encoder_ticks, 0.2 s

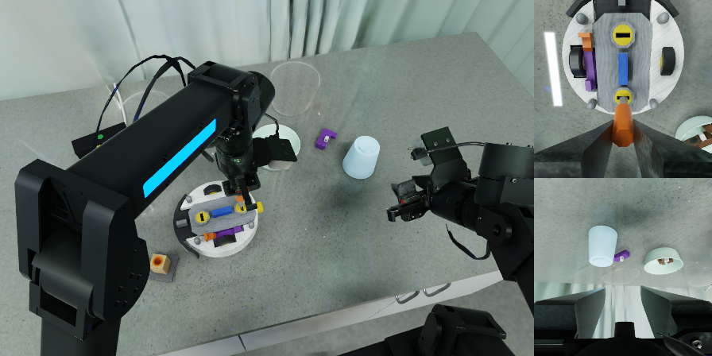R joints -24 44 28 -30 -20 -20, 246 -296 213, 71 6 -70, -9 100 0, 39. L joints -39 128 112 -73 0 50, 343 -22 161, -1 -1 -100, 100 1 -1, 18. Camera 28 15 713, 50 -15 -85, -26 -96 1
1774,2549,2369,1704,1815,1816,39,1600,3505,3324,1223,2046,2614,18

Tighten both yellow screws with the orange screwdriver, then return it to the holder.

1774,2549,2369,1704,1815,1816,40,1600,3507,3319,1228,2051,2614,0
